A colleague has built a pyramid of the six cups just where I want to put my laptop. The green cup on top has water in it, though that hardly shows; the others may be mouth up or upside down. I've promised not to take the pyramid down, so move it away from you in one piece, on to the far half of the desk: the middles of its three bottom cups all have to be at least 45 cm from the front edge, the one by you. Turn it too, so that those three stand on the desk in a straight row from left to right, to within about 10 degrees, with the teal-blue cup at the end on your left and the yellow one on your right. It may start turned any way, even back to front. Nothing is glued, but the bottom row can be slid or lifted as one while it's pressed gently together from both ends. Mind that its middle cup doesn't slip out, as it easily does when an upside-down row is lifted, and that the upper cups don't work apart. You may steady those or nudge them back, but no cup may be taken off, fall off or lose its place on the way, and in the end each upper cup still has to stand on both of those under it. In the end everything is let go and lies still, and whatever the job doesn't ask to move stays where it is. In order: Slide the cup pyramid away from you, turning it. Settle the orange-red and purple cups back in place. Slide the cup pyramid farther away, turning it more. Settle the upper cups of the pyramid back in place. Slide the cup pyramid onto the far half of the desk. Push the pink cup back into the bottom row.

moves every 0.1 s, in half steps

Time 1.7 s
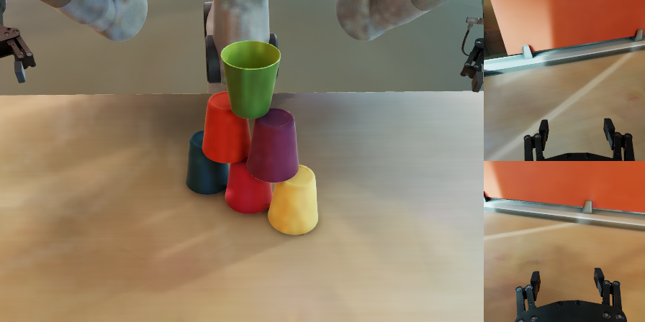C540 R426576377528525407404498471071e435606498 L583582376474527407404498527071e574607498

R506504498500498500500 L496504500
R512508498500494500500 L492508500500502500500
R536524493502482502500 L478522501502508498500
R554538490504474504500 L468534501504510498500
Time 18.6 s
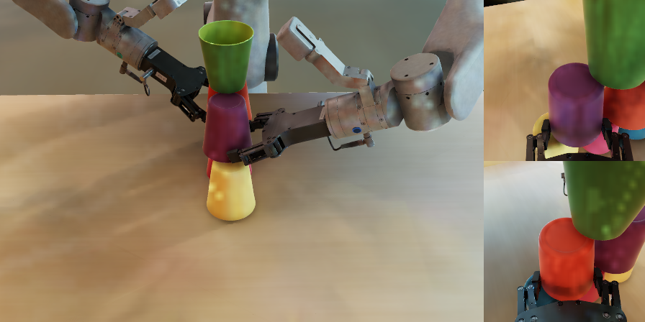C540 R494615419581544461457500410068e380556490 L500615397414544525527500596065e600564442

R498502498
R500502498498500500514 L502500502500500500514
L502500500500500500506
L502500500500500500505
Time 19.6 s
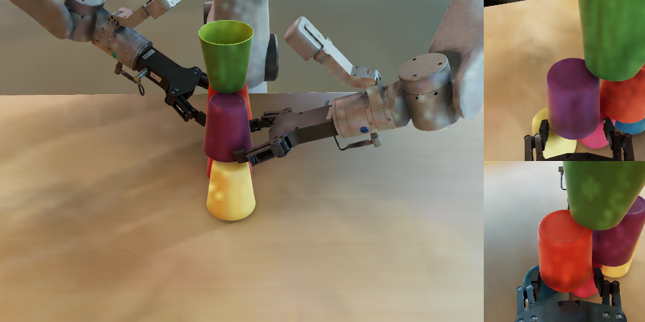C540 R491615420581543461457499410070e379552491 L504615397414544525528500596070e602563443

R468498515 L534498487e510482500
R474498515 L528496487e508480498
R482496513 L524502491
R486496510 L520500493
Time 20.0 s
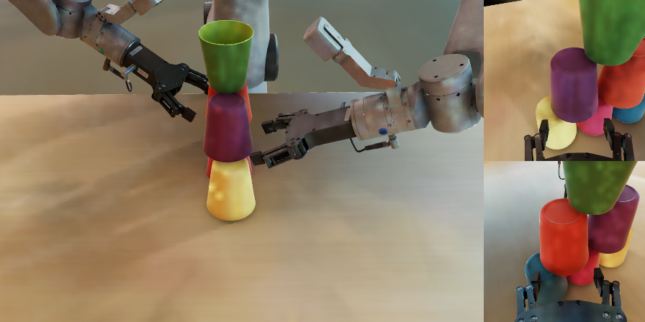C540 R486615423581543461457499410070e378545493 L509615395414544525528500596070e603561443

R486496508 L516498496
R488494508 L514496496
R488494508 L514496496
R492496506 L512496494e504484496
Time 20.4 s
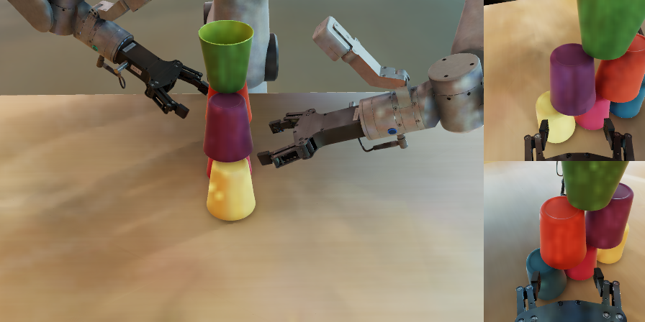C540 R483614424581543460457499410070e377541493 L511614394414544525528500596070e604561443

R496496506 L510496494e504480494
R496494506 L510498496
R498496504 L506498498
hold
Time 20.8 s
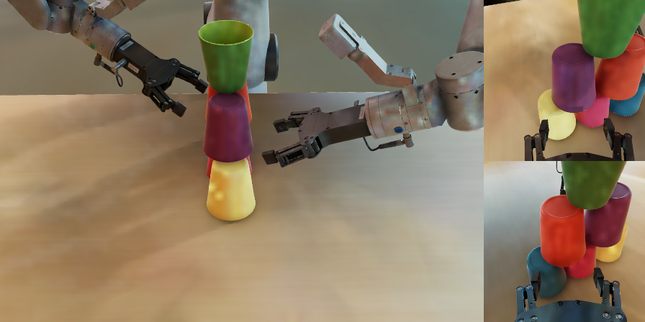C540 R482613424581544461457499410070e377539493 L513613394414544525527500596070e604558443

hold
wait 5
R498502496502496500500 L502502500500496500500
R496504490502494500500 L504506502500492500500
R489510466498486500500 L514516512500480500500
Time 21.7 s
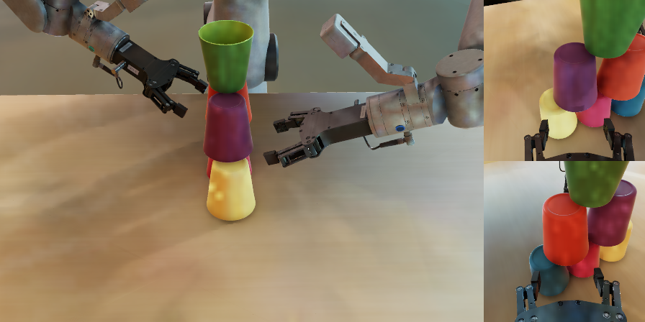C540 R482614425582544464459501409070e377540493 L513613393413544522525500597070e606558444

R485514454498478500500 L523522519500468500500
R480514439496478500500 L529530535502464500500
R482512435496476500500 L525530545502464500500
R486512430496476500500 L518534559502466500500
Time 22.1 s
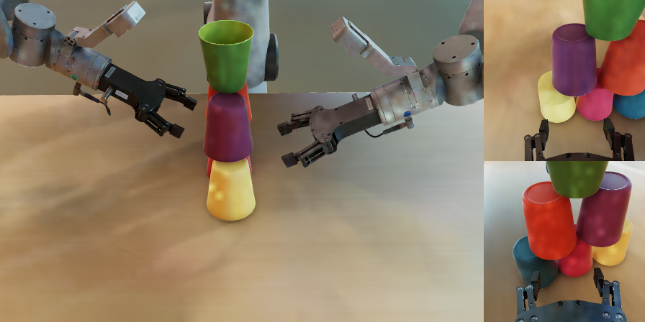C540 R479618416588544483480501402070e381555488 L518619399410544496496501600070e618557459

R490512426496476500500 L512534568502466500500
R498512430496478500500 L502536574502468500500
R504510434498480500500 L494534576502470500500
R505508454498486500500 L492524558502480500500
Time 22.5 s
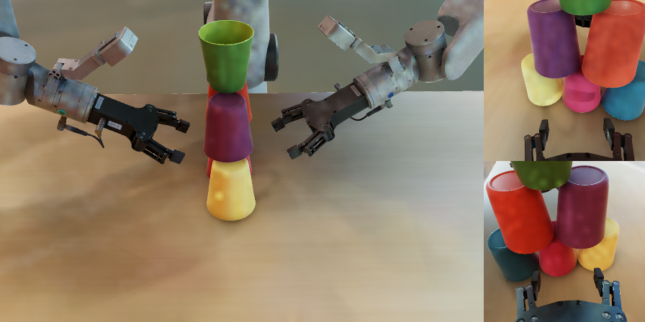C540 R479621406590544496495501400070e387568478 L519625410413544477475501597070e625555472

R509508454498486500500 L486512558502478502500
R513514454498480500500 L482506563502472502500
R515508456498484498500 L482508563504480502500
R515510460498486498500 L480508557502480500500
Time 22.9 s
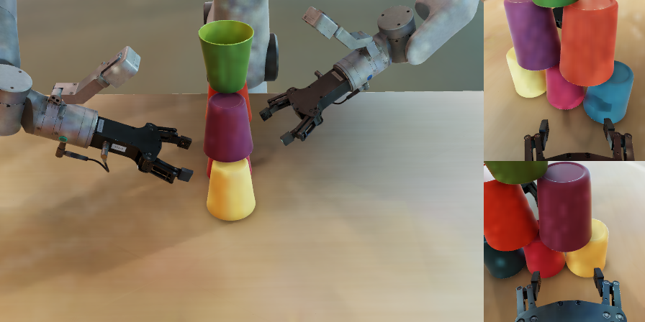C540 R481624397590543508509500400070e396574465 L515627421419544461457501590070e627555479

R515514462498484500500 L478506555500476500500
R519512463498484500500 L476506561504480502500e499522522
R511504474498492500500e521484455 L485504536504490502500e498518516
R509506480500494500500e515478460 L487502526502490502500
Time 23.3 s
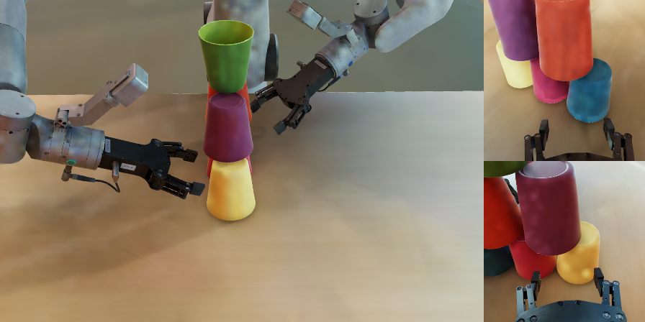C540 R484626392589543516518500402070e404575455 L513629430424544451446500584070e627558482

R503512482500490504500 L489502522500486500500
R509508482500490502500 L485502530502488500500
R510504484498494500500 L489502526500490502500
R506504486498494500500 L491502520500492502500
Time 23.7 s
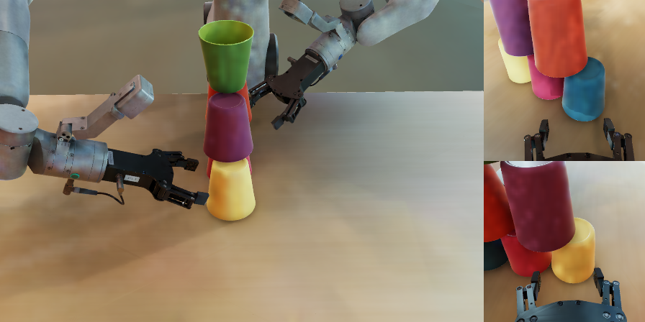C540 R485628390588544521523500403070e408573449 L511629433429544445439501580070e626561483

R506504488e515472466 L491502518502492502500
R504506488498496504500 L490500514
R504506490500494502500 L492502516500494500500
R506504490500492500500 L494502514500492500500
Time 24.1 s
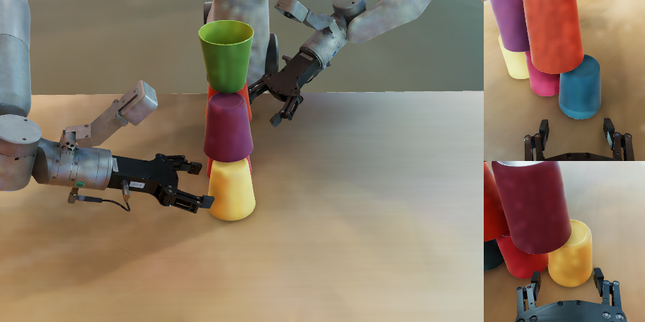C540 R487629389587542524527500404070e411568443 L510630436432544442435501576070e625564483

R500508490498494504500 L492500514
R498504494 L496498506
R500500496
R500498496
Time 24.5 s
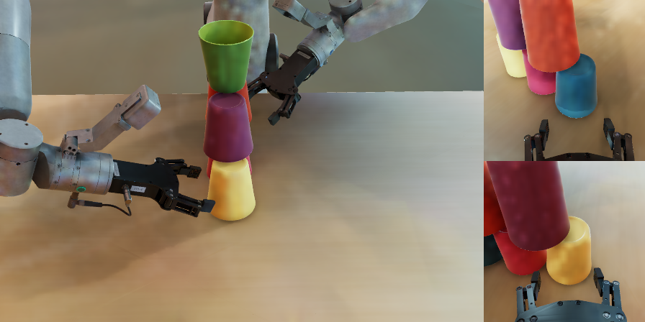C540 R487630388586544526529500404070e414564439 L509630437432544441434500575070e624565483

R500498496
hold
hold
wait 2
R498506498 L496506498
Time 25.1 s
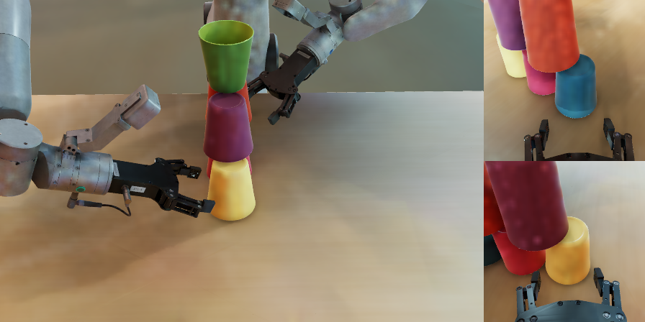C540 R487630387586544526529500404070e414564439 L509630438432544441434500575070e624565483

R496512498 L492512496
R498522498 L484524488500498500500
R500528496 L477530481
R510526500 L473524477
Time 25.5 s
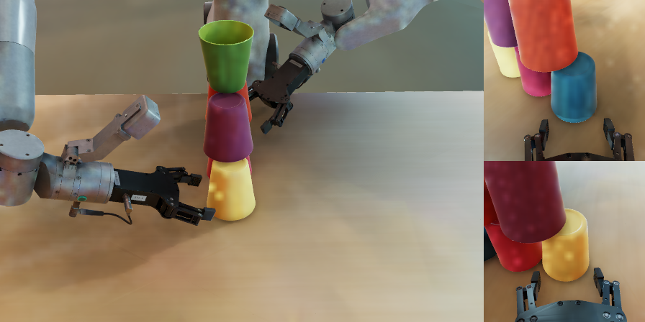C540 R487634387586543526529500404070e417564437 L505634436433544441434499575070e621570480

R514520504 L477516477
R514510504 L483508482
R512508506 L488504484
R514506508 L490504484
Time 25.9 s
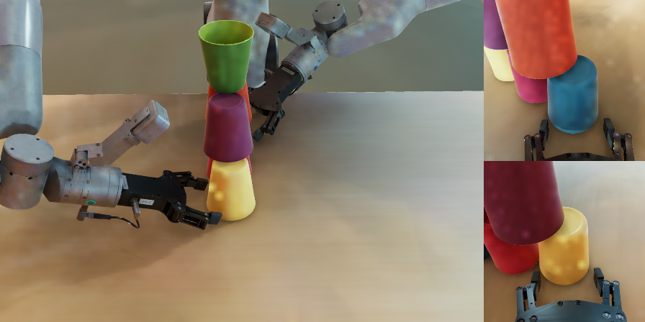C540 R490635387586544526529499404070e419564436 L502636433433544441434499575070e618574478

R516504510 L489502482
R512504508 L490502484
R510504506 L492502486
R510504506 L492502488
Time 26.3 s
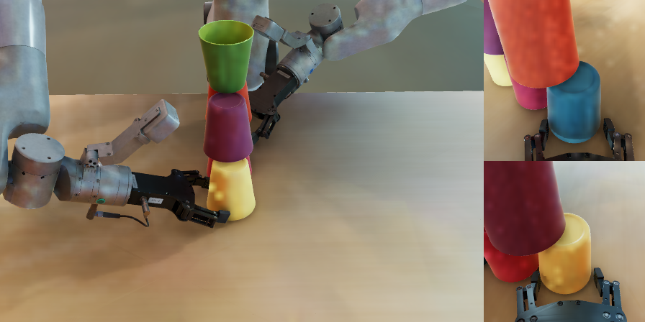C540 R493636388586544526529499404070e419564436 L500636431433544441434499575070e617576477

R512502506e500488494 L492500486
R506502504e500488494 L494500490
L500500492
L502502496
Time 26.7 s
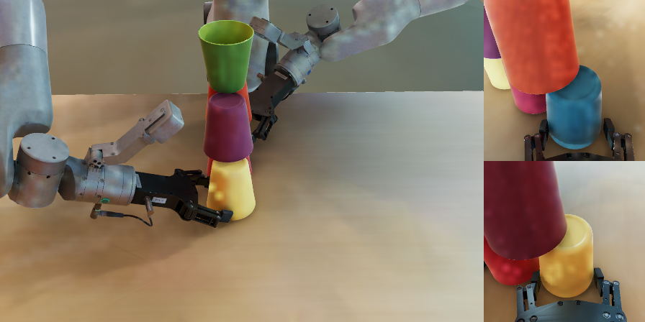C540 R493636388586544526529500404070e419563435 L499636430432544441434499575070e616577476

L502500496
L502500496
L502500496
L502500496
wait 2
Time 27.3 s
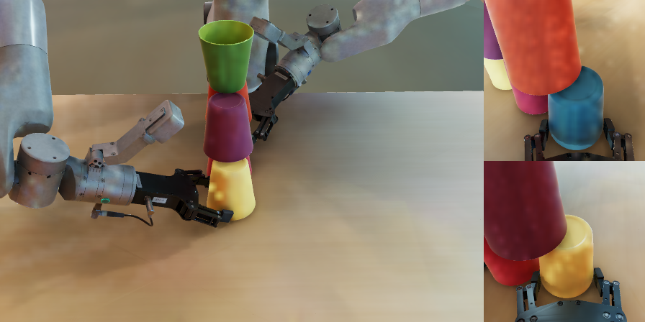C540 R494636388586544526529500404070e419563435 L499636429433544440433500575070e616577476

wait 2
R502500500
R502500502
R502500502500500500492 L500500500500500500492
R500500500500500500492 L500500500500500500492
R498500498500500500494 L500500500500500500494
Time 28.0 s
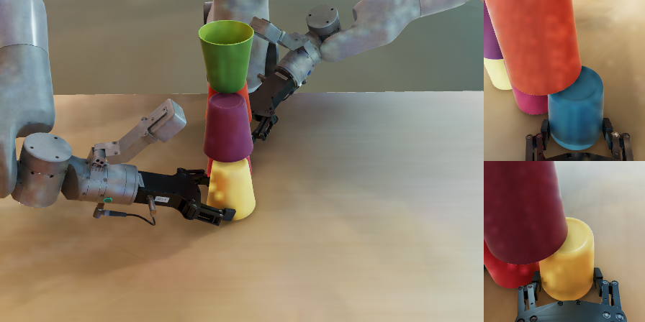C540 R494636389586543526529500404068e419563435 L499636429433544440433500575066e616577476

R498500500500500500495
R498500500500502500495
R498500500500502500505
R498500500500500502490 L500500500500500500490
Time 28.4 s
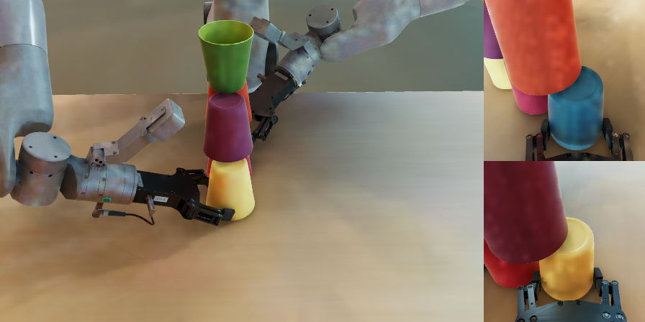C540 R494636389586544526529500404068e419563435 L499636429433544440433500575066e616577476

hold
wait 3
R500502498
L500500502
R500504502 L502500498
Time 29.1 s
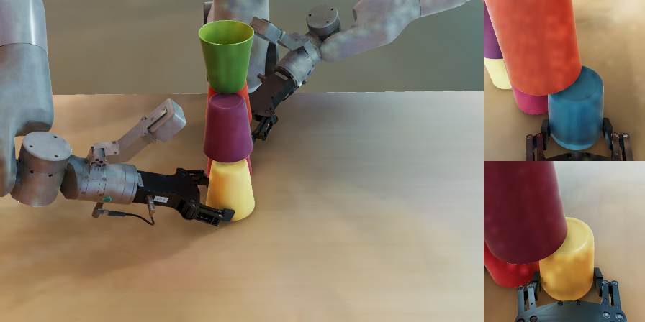C540 R494636388586544526529500404068e419563435 L499636429433544440433500575066e616577476

R500506508502498500490 L504500492498498498490
R500508512 L506500488
R500512516502496500490 L508500486496496498490
R498510514e508496494 L508500484
R496510512e506492494 L508500484498500500490
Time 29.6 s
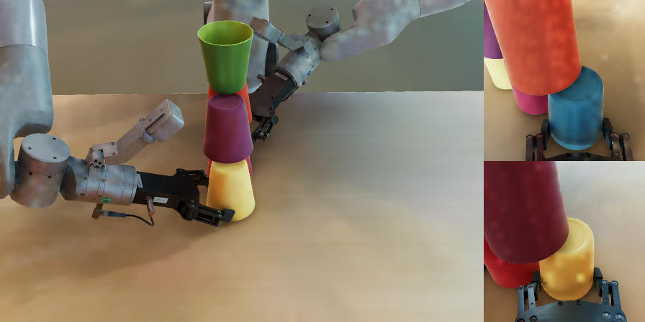C540 R494636388587543525528499404068e419562435 L499636429433543440434500575066e616576475

R492512508502502504490 L509500480498506500490
R490510502502508504490 L513498474496508498490
R484510498502512502490 L517498467496510498490
R482510497502512502490 L517498465498512498490
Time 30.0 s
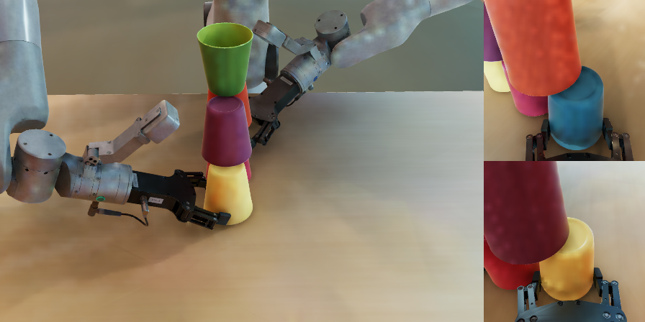C540 R493636386588543519521499402068e416560436 L499636426427543446440500580066e618573474

R482510495502514502490 L517498461498514498490
R484510496502514502490 L517498461496514498490
R482510497504514502490 L517498461496512498490
R482510497504514502490 L517498461496512498490
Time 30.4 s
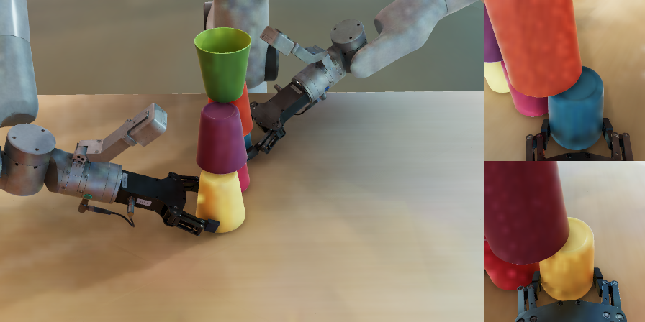C540 R490636383590543508509500400067e411559438 L501636422422543456451500587066e619569472

R484508496502514502490 L517498459496514500490
R484508498502514502490 L517498459498514500490
R486508498502514502490 L515498460498514498490
R486508498502514500490 L515498460496514498490
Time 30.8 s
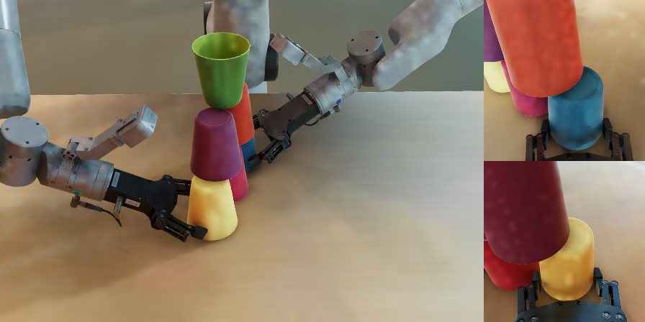C540 R487636380590543497497499400067e407558441 L503636417416543466462500593066e619567469

R488508498502514500490 L513498460496512498490
R488508500504514500490 L511498460498512500490
R490508500504514500490 L511496460498514500490
R490508500502514500490 L511498460496514498490
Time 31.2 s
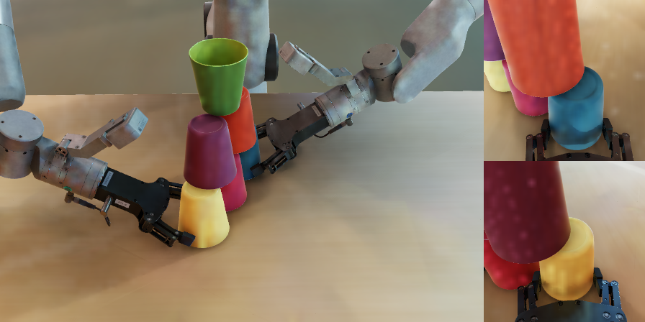C540 R484636376589543486485500401067e403556444 L505636412413543476473500596066e618566465

R492508502502514500490 L509498460496514500490e487508482
R492506502504514500490 L507496462498514500490e485510482
R492506502504514500490 L507496462498514500490
R492506502502514500490 L507496460498514500490
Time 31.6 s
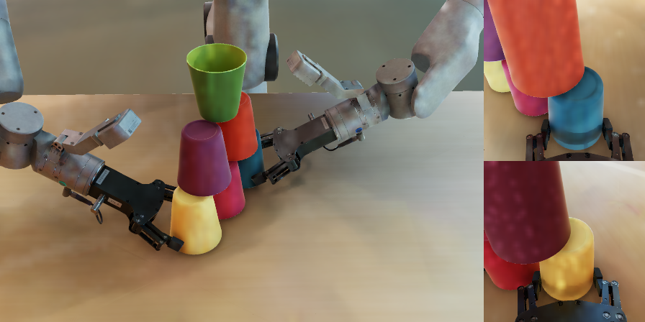C540 R481636374587543475472500404067e399555447 L506636406411543487486500599066e615567461

R494506502502514500490 L505496460498514500490
R494506502504514500490 L503496460498514500490
R496506502504514500490 L503496460498514500490
R496504502502514498490 L503496460498516500490
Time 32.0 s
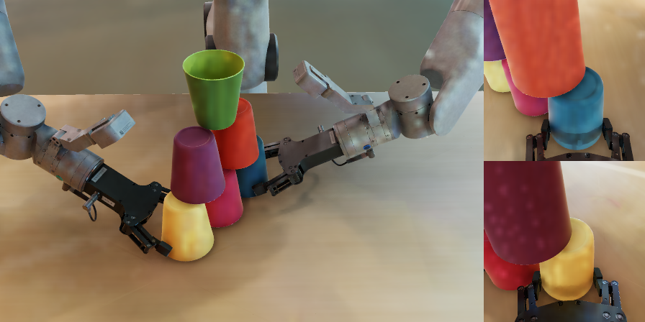C540 R479636372583544466462500407067e397554449 L507636401410543497496500600066e611568455

R496504502502514498490e487508518 L503496460498516500490
R496504500502514498490 L501496460496514500490
R498504500502514498490 L501498460496514502490
R500504502502514500490 L499496462498514502490
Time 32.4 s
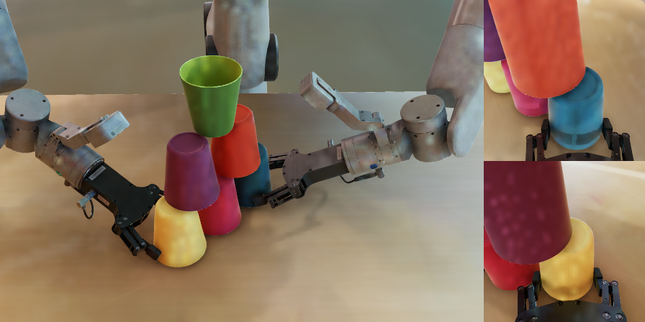C540 R476636369579543456451500413067e394555452 L508636395410543508509500600066e603569448

R502504506502506500490 L497496472498508500490
R504504508502504498490 L497496476498506500490
R506504506502506498490 L497496476498508500490
R506504508 L497496478
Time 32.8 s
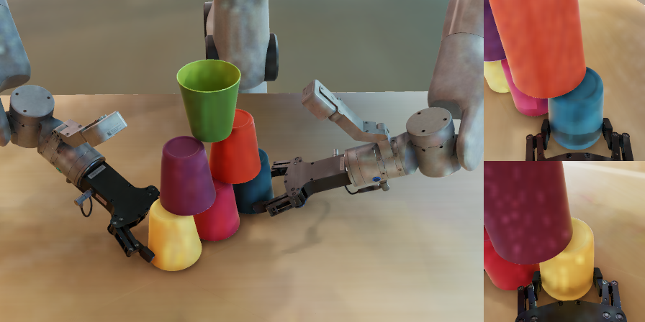C540 R475636368575543450445499417067e393555454 L508636392411544515517500599066e597570443

R508504510504502498490 L496496484
R510504510 L496496488498502502490
R506504508502500500490 L498498492
R502502504 L500500494500500500490
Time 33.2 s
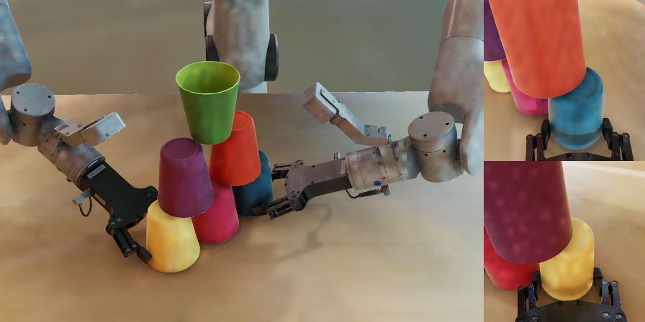C540 R474636368574543448442500418067e393555454 L508636390411543517519500598066e595570442

R500502504 L500502498
R496502500500500500490 L502502500
R494502498 L504502502
R496502498
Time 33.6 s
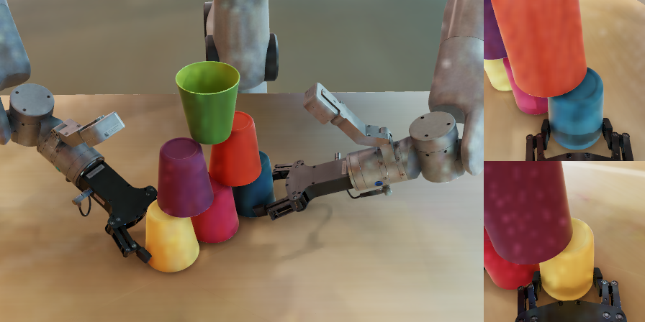C540 R474636368574543448443500418067e393554454 L509636390411544516518500598066e595570442

hold
hold
hold
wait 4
L500502500502500498514
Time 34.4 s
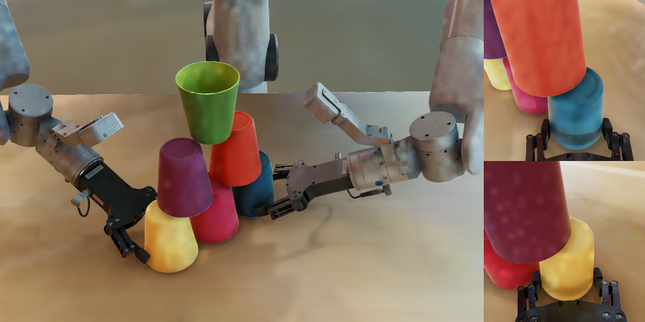C540 R473636367574543448443500418067e393555454 L509636390411543516518500598066e595570442

L500502500502500498506
hold
hold
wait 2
L520498495
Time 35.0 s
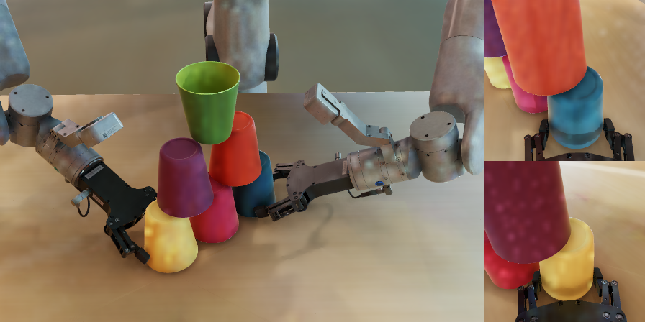C540 R473636367574543448443500418067e393555454 L509636390412544516518500598070e595570442

L542498493
L552494486
L552492484
L534488489
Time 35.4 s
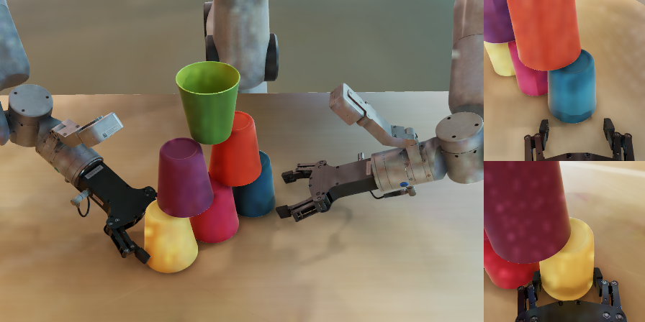C540 R473636367574543448443500418067e393555454 L518636389412544517519499598070e598569443

L520488491
L506478494498494504500
L500468494498488506500
L498446498498476508500e563470538
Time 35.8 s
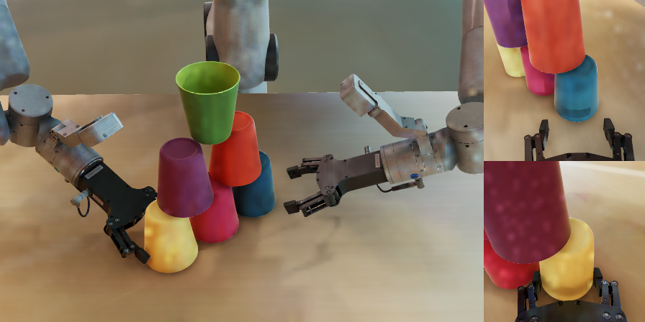C540 R473636367574543448443500418067e393555454 L519630387410542510511501599070e603567446

L498424500496466512500e580464558
L498418510496464512500
L492418514496464514500
L483420519496466514500
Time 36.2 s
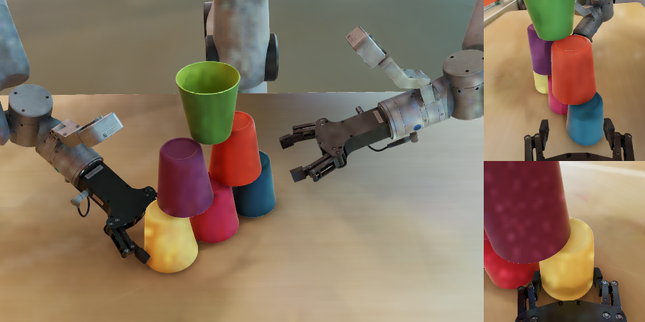C540 R473636367574543448443500418067e393555454 L518615388407534484484503599070e617560458

L476422517498466514500
L466424513498466514500
L462428509496464514500
L456430505496464514500e509510530
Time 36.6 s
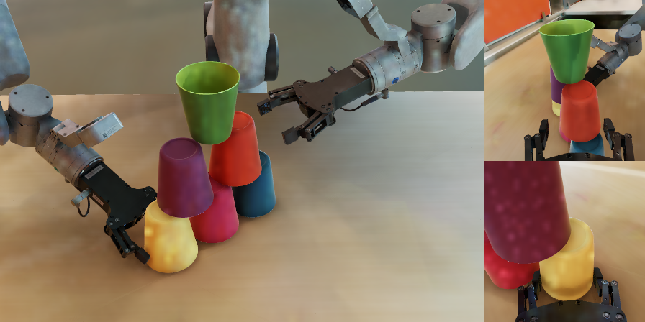C540 R473636367574543448443500418067e393555454 L511600388412524458458503591070e622557467

L456432499498466514500e500520516
L466448499498476512500
L476464501498484508500
L488484500500492504500
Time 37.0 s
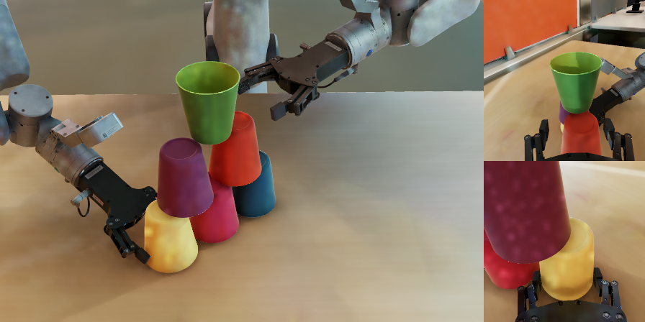C540 R473636367574543448443500418067e393555454 L506591387419518444443501582070e622560469

L494492502
hold
hold
L492500494
L484500490
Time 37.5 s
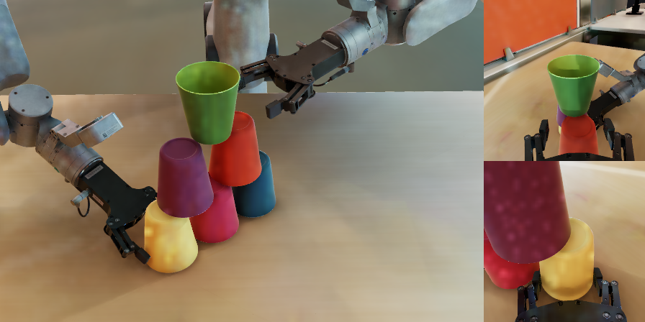C540 R473636367574543448443500418067e393555454 L504591387419518444443500582070e621561467

L471502481
L463502471
L473500481
L477500483
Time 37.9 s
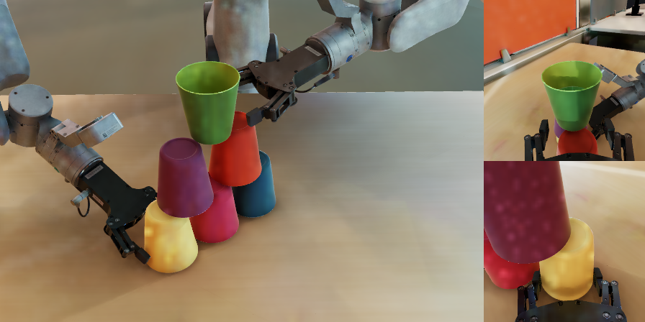C540 R473636367574543448443500418067e393555454 L498591384419518444443500582070e617564462

L477504479
L477502483
L484500484
L486500486
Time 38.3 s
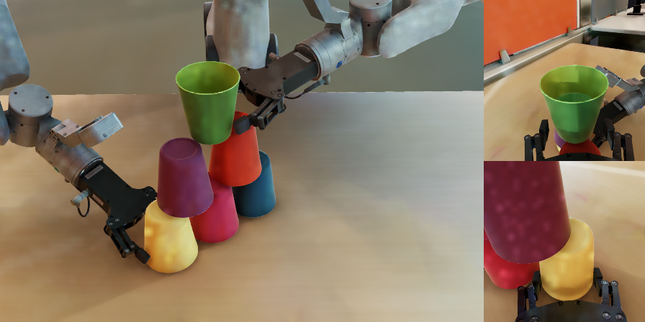C540 R473636367574543448443500418067e393555454 L494592381419518444443500582070e614566459

L488500488
L490502488
L490502488
L490500490
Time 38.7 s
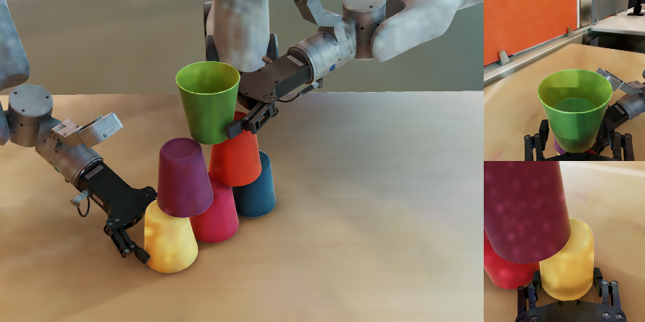C540 R473636367574543448443500418067e393555454 L491592379419518444443500582070e612568457

L490500490
L494500492e492512498
L498500496e496510502
L502500498500500502491
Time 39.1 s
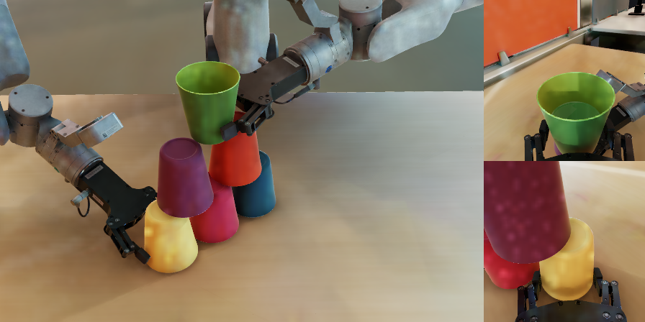C540 R473636367574543448443500418067e393555454 L490592378419518444443500582070e611569456

L502500500500500500491
L502500498500500500494
hold
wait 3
L500500500500500500494
